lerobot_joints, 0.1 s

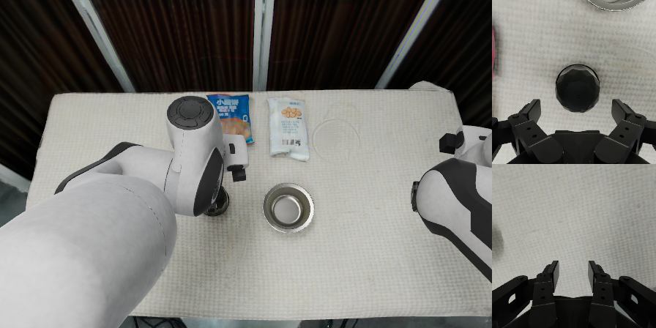R joints 12 -5 -21 -141 -3 136 -47, 463 -321 200, 0 0 -100, -8 -100 0, 36. L joints -47 12 33 -138 -12 147 26, 486 139 108, 0 0 -100, -97 -26 0, 85. Camera 216 33 883, 40 3 -92, 11 -99 1
{"right_j1.pos": 11.6, "right_j2.pos": -5.4, "right_j3.pos": -20.8, "right_j4.pos": -140.9, "right_j5.pos": -2.7, "right_j6.pos": 135.7, "right_j7.pos": -47.2, "right_grip.pos": 42, "left_j1.pos": -46.9, "left_j2.pos": 12.1, "left_j3.pos": 33.0, "left_j4.pos": -137.7, "left_j5.pos": -12.3, "left_j6.pos": 147.4, "left_j7.pos": 26.1, "left_grip.pos": 100}

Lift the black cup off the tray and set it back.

{"right_j1.pos": 11.6, "right_j2.pos": -5.4, "right_j3.pos": -20.9, "right_j4.pos": -140.9, "right_j5.pos": -2.7, "right_j6.pos": 135.7, "right_j7.pos": -47.2, "right_grip.pos": 42, "left_j1.pos": -46.8, "left_j2.pos": 12.6, "left_j3.pos": 32.8, "left_j4.pos": -137.8, "left_j5.pos": -12.8, "left_j6.pos": 147.9, "left_j7.pos": 26.4, "left_grip.pos": 100}
